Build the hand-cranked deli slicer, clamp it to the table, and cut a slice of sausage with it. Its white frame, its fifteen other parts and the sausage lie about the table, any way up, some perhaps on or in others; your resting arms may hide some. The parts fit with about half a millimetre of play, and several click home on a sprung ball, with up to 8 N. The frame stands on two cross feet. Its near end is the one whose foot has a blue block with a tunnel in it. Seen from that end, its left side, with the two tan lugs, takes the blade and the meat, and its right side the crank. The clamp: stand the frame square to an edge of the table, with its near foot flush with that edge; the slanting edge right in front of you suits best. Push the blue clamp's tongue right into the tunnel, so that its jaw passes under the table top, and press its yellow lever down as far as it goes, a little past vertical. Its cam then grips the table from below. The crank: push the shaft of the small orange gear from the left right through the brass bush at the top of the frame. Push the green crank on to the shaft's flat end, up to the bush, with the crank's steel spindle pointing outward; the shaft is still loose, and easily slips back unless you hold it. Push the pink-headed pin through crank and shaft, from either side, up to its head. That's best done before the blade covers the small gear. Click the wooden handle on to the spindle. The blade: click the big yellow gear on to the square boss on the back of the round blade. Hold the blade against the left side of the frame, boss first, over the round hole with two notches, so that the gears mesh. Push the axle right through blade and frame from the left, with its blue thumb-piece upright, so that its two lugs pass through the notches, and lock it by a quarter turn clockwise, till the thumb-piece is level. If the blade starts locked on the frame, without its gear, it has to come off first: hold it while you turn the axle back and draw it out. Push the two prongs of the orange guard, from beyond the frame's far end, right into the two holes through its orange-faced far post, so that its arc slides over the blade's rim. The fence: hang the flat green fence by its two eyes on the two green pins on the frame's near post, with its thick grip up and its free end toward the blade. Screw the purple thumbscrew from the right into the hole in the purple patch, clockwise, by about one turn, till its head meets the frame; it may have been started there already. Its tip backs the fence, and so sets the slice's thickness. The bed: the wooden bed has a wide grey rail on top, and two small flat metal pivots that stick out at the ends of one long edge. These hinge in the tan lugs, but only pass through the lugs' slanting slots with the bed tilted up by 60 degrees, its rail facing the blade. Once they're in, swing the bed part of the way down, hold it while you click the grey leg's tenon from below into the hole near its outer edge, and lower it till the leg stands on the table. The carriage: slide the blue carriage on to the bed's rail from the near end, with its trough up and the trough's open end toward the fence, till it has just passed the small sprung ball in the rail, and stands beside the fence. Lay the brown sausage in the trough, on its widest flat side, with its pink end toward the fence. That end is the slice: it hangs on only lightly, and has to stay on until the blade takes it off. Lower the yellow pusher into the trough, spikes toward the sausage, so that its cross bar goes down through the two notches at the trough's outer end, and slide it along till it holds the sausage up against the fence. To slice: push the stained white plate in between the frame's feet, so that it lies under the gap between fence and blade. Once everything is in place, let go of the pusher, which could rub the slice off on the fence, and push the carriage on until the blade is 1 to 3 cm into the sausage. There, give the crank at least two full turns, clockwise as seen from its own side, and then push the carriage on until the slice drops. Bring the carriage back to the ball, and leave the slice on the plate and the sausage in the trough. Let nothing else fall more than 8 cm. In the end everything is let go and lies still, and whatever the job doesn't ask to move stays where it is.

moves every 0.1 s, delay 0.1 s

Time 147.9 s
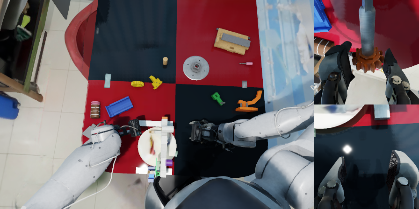C577 R541734274427568511513498599059e636631282 L455721268491598520522521405042e437604203

R517499515497507493500 L522488506508508499490
R517499516497506493500 L521488506508508500490
R521498524495512492500 L526484511512511500490
R515497520498508494500 L522488506508508499490e495499494
R514496519498507494500 L521488506508508499490e495501494
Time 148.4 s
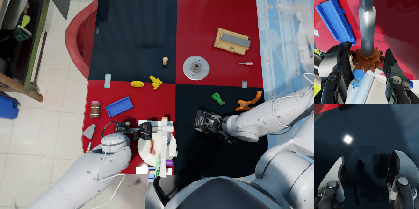C577 R550734283438577517530503595059e627618290 L467715272496593536508536407042e437601201

R521497524495512492500 L527485509511510499490
R515497520498508494500 L523489505508508499490
R515496521498508494500 L523493503504505500490
R521498524495512491500 L528495503503503500490
R515497521498508494500 L524496501502503499490
